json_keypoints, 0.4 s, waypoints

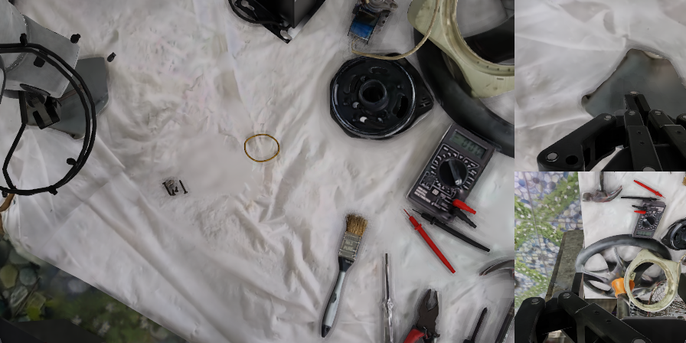R 345 -333 386, 44 0 -90, -1 100 0, 88. L 362 333 41, -1 -1 -100, 60 80 -2, 6. Camera 250 -46 886, 18 9 -98, 46 -89 0
{"right": {"points": [291.7, -333.2, 493.2, 345.3, -387.3, 385.7, 344.7, -278.9, 385.6]}, "left": {"points": [363.9, 334.5, 161.3, 369.9, 343.3, 41.1, 354.5, 322.6, 41.6]}}

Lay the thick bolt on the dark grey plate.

{"right": {"points": [291.7, -333.2, 493.2, 345.3, -387.3, 385.8, 344.7, -278.9, 385.6]}, "left": {"points": [365.2, 337.9, 146.9, 371.1, 345.5, 26.9, 359.0, 329.2, 27.0]}}
